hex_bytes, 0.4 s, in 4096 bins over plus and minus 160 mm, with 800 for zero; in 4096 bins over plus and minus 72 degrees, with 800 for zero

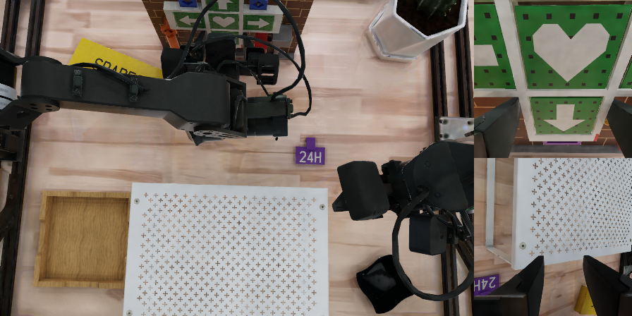R 150 495 8, -58 77 -25, -79 -61 -5, 28. L -20 581 293, 4 37 93, 100 -1 -4, 61. Camera 742, 0 99 14, 100 0 0

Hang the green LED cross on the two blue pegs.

800800800800800800A6C844802897800800800BF3
